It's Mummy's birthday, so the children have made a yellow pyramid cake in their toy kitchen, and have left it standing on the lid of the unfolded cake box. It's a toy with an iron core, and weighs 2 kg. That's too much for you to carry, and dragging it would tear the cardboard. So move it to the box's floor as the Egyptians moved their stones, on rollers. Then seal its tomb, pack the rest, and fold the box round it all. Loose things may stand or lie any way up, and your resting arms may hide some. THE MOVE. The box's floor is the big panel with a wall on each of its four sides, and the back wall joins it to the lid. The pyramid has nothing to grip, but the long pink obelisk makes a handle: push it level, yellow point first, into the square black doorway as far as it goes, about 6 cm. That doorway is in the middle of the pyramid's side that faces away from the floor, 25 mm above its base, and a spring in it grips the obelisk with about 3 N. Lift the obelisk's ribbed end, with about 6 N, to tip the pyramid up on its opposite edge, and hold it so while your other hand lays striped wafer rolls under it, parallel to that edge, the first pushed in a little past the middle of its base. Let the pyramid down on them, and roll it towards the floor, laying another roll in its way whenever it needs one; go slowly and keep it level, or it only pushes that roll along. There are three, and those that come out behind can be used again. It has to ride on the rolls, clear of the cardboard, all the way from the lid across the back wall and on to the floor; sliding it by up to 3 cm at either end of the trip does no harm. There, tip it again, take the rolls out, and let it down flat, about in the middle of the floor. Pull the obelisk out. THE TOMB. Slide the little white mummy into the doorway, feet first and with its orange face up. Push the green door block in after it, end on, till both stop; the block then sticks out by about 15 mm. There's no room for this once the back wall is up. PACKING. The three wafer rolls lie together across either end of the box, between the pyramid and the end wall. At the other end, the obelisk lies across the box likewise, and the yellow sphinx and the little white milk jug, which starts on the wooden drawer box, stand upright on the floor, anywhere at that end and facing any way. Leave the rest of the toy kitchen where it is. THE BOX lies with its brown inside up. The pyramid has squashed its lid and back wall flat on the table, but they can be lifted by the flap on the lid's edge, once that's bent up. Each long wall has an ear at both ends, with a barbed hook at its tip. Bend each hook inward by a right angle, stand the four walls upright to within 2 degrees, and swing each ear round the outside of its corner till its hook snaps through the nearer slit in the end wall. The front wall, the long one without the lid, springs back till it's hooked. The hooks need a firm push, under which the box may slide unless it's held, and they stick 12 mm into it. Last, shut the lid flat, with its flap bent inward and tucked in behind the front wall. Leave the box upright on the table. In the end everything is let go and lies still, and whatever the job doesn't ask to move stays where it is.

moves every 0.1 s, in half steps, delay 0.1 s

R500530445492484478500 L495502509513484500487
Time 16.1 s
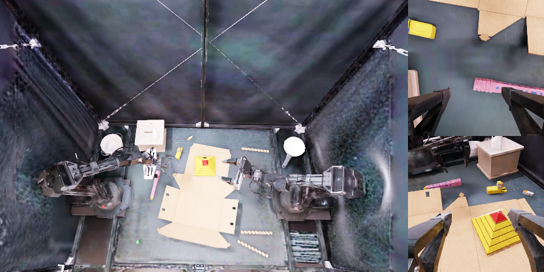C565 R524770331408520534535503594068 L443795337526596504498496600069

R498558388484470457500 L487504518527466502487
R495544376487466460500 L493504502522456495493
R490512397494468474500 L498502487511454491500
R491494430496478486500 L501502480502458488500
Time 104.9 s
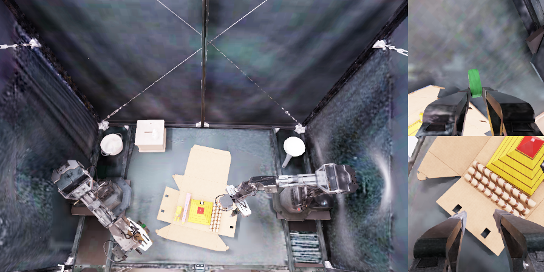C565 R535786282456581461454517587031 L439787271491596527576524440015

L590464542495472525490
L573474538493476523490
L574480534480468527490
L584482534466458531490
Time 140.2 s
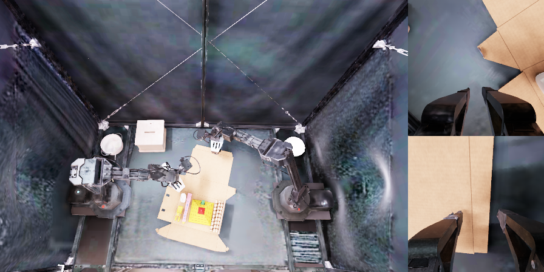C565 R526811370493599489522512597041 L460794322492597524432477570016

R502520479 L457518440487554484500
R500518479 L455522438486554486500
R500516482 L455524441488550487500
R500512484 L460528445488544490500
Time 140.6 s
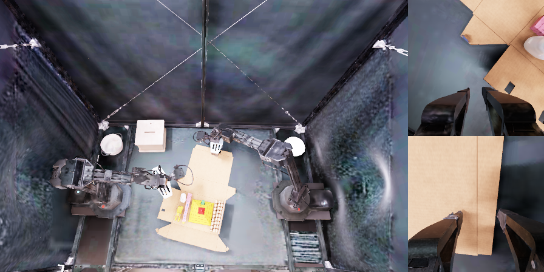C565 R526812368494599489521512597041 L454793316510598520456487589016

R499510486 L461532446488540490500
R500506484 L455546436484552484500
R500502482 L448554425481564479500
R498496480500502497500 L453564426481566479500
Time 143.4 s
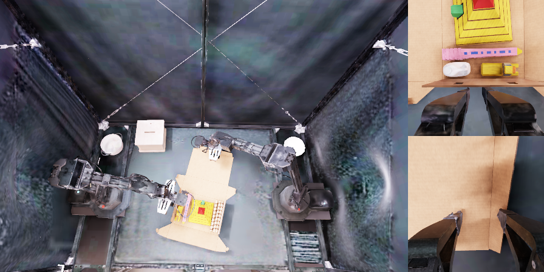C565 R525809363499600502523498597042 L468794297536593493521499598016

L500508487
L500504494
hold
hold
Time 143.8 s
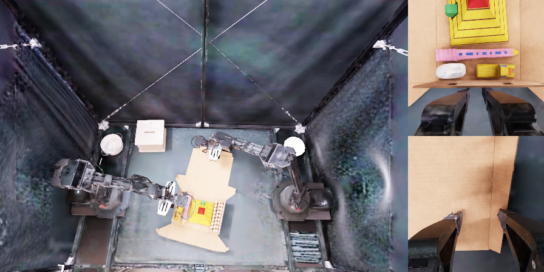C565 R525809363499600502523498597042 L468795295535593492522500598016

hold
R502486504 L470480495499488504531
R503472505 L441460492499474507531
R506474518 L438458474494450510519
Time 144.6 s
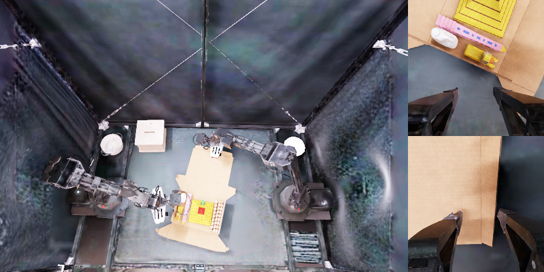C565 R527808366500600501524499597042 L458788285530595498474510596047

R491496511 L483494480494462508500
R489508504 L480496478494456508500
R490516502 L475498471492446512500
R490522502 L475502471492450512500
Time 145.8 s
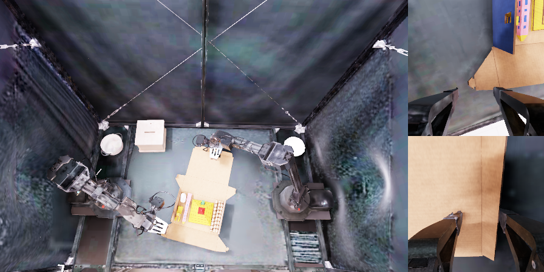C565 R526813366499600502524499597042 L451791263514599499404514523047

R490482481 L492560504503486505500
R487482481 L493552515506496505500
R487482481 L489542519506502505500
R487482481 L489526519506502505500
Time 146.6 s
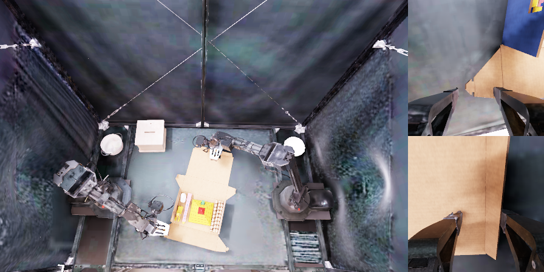C565 R527813365500600502525498597042 L452800260513599499402513513047

R486484486 L489510519506500505500
R488488487 L489508517
R491492492 L494506510
R495494496 L498504509
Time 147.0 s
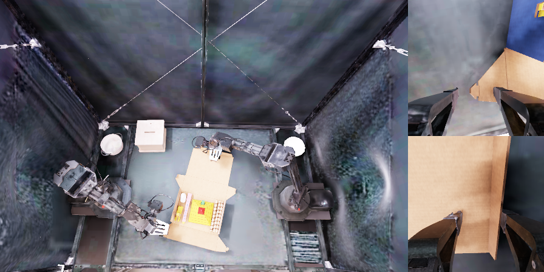C565 R526811363499600502523498597042 L451801262511599501402511514047

L499502504
hold
hold
hold
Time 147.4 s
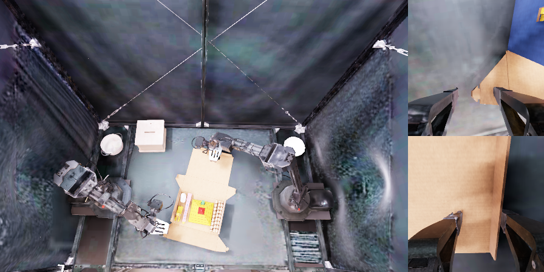C565 R525811362499600502523498597042 L451801263511599501402511514047

R505498522517498496460
R509496545531496492460
R505498525521496494472
R499502502506500500492
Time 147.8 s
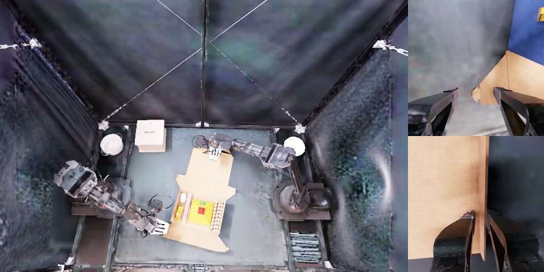C565 R526811367501599512523488597006 L451801263511599501402511514047

R498500496
R497500497
R497502497
R497502497
R497502497
R497502497
R497502497
hold
R497502497
R498502496
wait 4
R498490493505498497498
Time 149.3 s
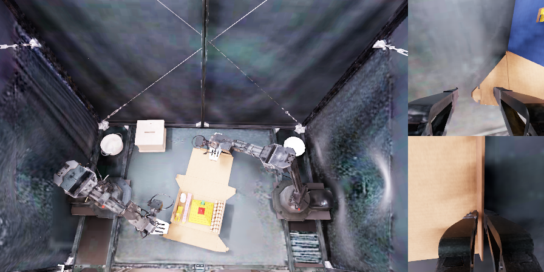C565 R526811367501599513523487596003 L451801263511599501402511514047

R494480485510496495498
R496472486516494493498
R494468485522494492498
R493466486528494492498
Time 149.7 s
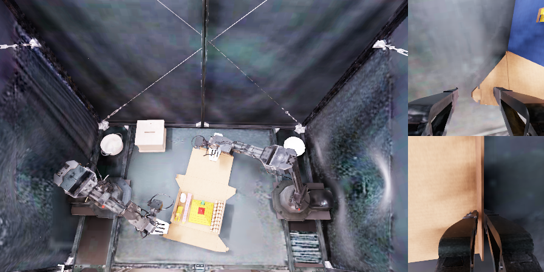C565 R526808367503598519524480595003 L451801263511599501402511514047

R494464485532492490498
R493458486537492490498
R492454485542492488498
R491454482543492486498
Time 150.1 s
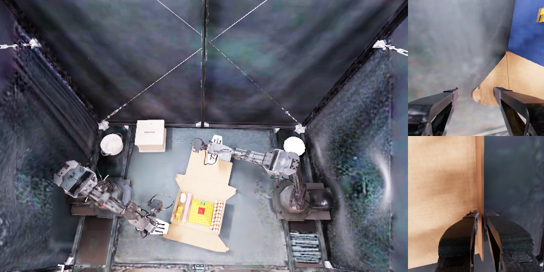C565 R526802366507592538522461590003 L451801263511599501402511514047

R491452482543492486498
R491454482544494488498
R490454481544494488498
R488456480544494488498
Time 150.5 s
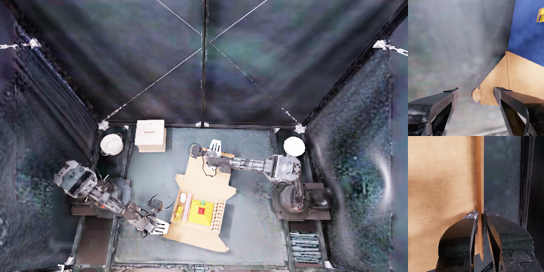C565 R525794364513579559519439577003 L451801263511599501402511514047

R488454480543494489498
R488458480543494489498
R487460478544496488498
R489458475542496488498
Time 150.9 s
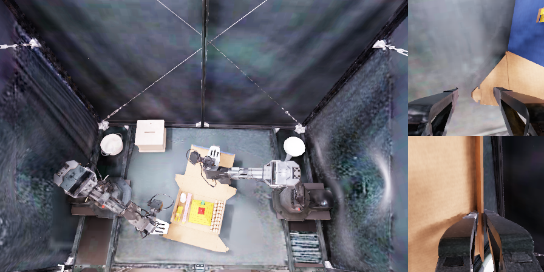C565 R524786360516562576516422560003 L451801263511599501402511514047

R488456471540498487498
R487444460532498490498
R483432452526500491498
R481432448522498492498
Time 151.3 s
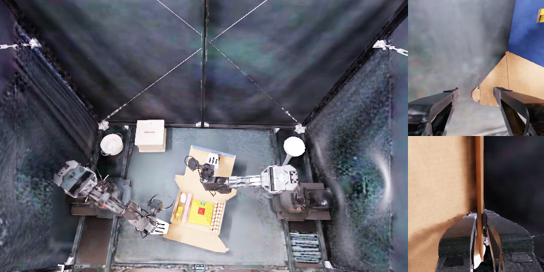C565 R524778355519546587512411544003 L451801263511599501402511514047

R479436448522498492498
R481452458518498494498
R485466469515498494498
R489484485510498495498
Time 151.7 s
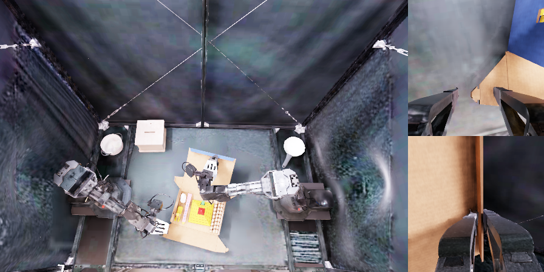C565 R522768347520537591510407536003 L451801263511599501402511514047

R490494494505498497498
R491498498
R493500499505500497498
R493498499505498497498
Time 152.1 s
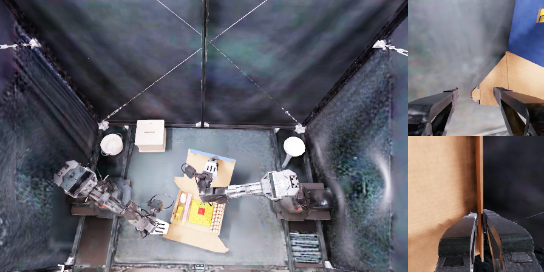C565 R522767346520536591510407535003 L451801263511599501402511514047

R493500499505498497498
R493500499
R494500500
R494500500
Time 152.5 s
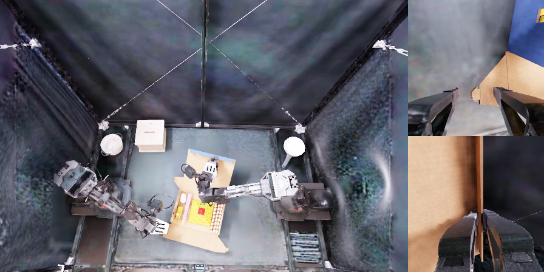C565 R522767345521534592509406533003 L451801263511599501402511514047

R494500500
R496500502
hold
hold
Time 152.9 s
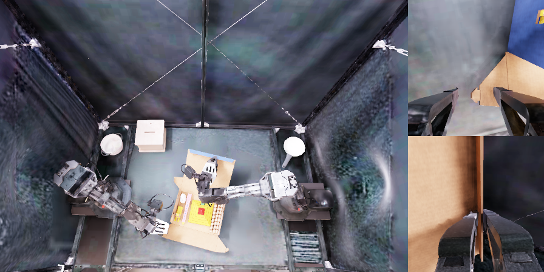C565 R521767345520534592508406533002 L451801263511599501402511514047

hold
hold
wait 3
R501498493498502499540
R500498484497502500540
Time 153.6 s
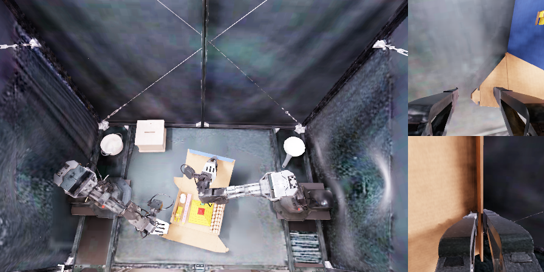C565 R520767345519534592508406533007 L451801263511599501402511514047

R502492444491508508535
R509484418486516517515
R521490382471528544500
R534496361459536564500
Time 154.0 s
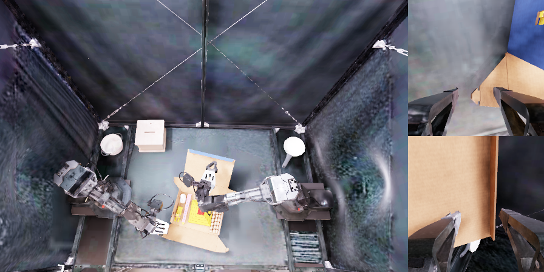C565 R519768332518543589516410540046 L451801263511599501402511514047

R536488368458538572500
R533480384462536570500
R530484412469530555500
R527486434477524543500
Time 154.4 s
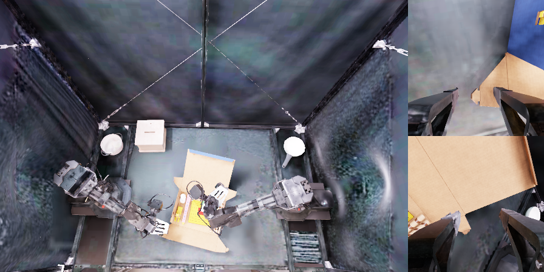C565 R522768306509569572558438552046 L451801263511599501402511514047

R528490440477526536500
R528492432475530536500
R531494414469540537500
R534494401463548537500
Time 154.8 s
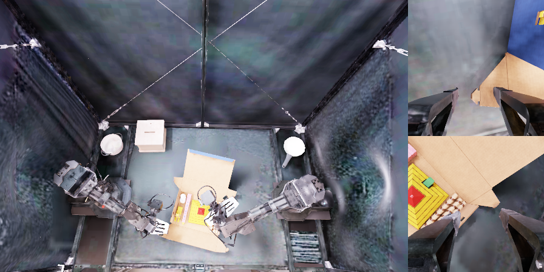C565 R525767290500581559579464549046 L451801263511599501402511514047

R531496414467546524500
R527498434470542514500
R521512432468548513500
R517520415462556517500
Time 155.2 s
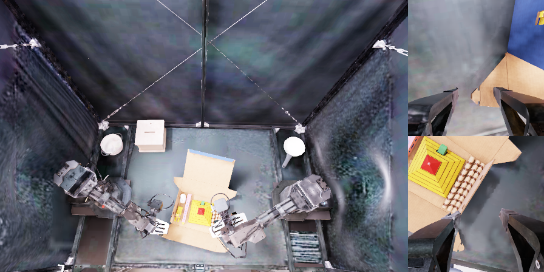C565 R529768273499591542594487531046 L451801263511599501402511514047

R517552399456560521500
R521582392453560521500
R519606406460556519500
R518614423466550516500
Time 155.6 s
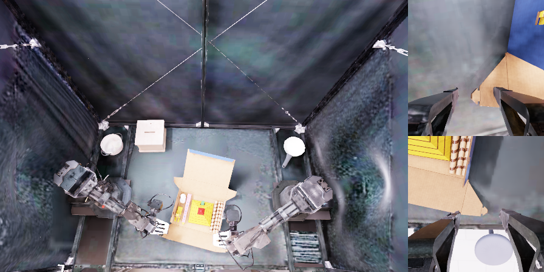C565 R531778252496598517600505496046 L451801263511599501402511514047

R513606448475542511500
R510600467481534507500
R505582497492520501500
R500568518500510497500
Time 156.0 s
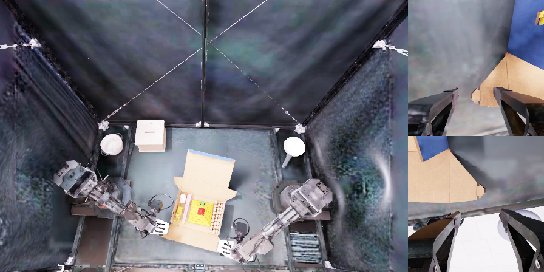C565 R532795240488599502595512473046 L451801263511599501402511514047

R498552530505506494500
R498540533506504492500
R500524531505504494500
R501516530505506494500
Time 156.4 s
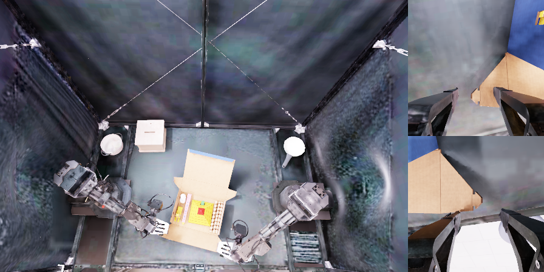C565 R532802239489599502595511472046 L451801263511599501402511514047

R501510530504506495500
R502510528505506494500
R502510528504506493500
R500508528502506494500
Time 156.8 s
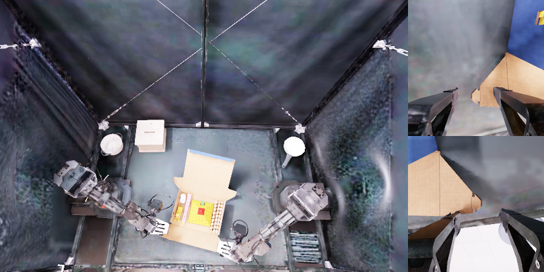C565 R532802239489599502595511472046 L451801263511599501402511514047

R498508524503504497500
R501506517
R502504507
hold
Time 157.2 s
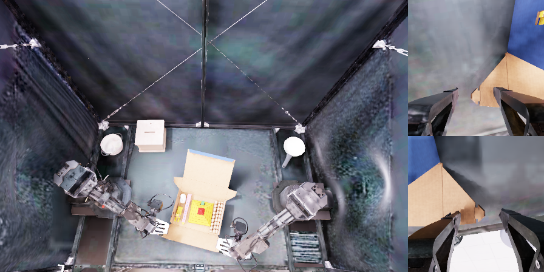C565 R532803243491600504595510470046 L451801263511599501402511514047

hold
hold
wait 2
R493500502500500500460 L504498495500500500460
R489502504500500500460 L508500494500500500460
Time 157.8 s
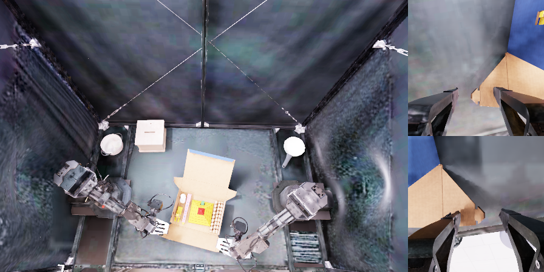C565 R532804243491600504595510470040 L450801263511599501402511514040

R490500502498502499467 L508500494500500500468
R493498496498502499487 L508498494498500499487
R497494495495496490500 L503496497501504508500
R498492493493492484500 L501494498503508515500
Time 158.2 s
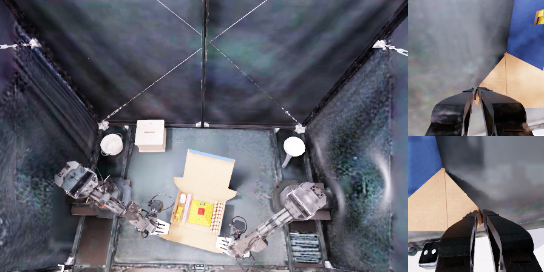C565 R531804244493600504595508470002 L451802262510599502402510514004

R500492494492488475500 L501494498503514524500
R502492494490484471498 L498494499505516531497
R501492493488480464498 L500494500509520536497
R502490491488476461498 L498492499509522539497
